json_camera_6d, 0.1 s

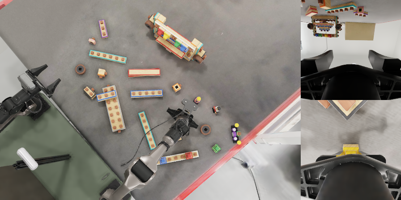R 168 67 1480, 15 -18 97, -89 -45 6, 30. L -448 -119 1357, 72 -66 23, -69 -71 14, 86. Camera 1498, 0 -14 -99
{"right": {"position": [0.168, 0.067, 1.480], "rotation": [-0.422, 0.877, 0.230, -0.894, -0.445, 0.059], "gripper": 0.030}, "left": {"position": [-0.448, -0.119, 1.357], "rotation": [-0.073, 0.257, 0.964, -0.693, -0.708, 0.136], "gripper": 0.086}}

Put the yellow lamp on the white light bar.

{"right": {"position": [0.169, 0.067, 1.463], "rotation": [-0.426, 0.875, 0.231, -0.891, -0.450, 0.061], "gripper": 0.018}, "left": {"position": [-0.448, -0.119, 1.357], "rotation": [-0.072, 0.257, 0.964, -0.693, -0.708, 0.137], "gripper": 0.086}}
